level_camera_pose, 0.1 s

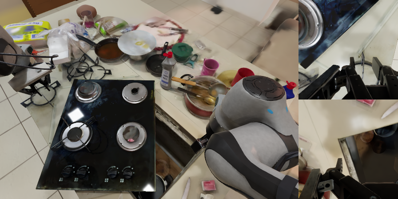R 210 579 181, 0 100 0, -88 0 -47, 88. L -479 599 430, 0 100 1, -69 1 -72, 35. Camera 764, 0 84 54, 100 0 0
R553645295500600500412500453088 L380650358500600501431501428035

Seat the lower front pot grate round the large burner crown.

L362656375499600501431500428035
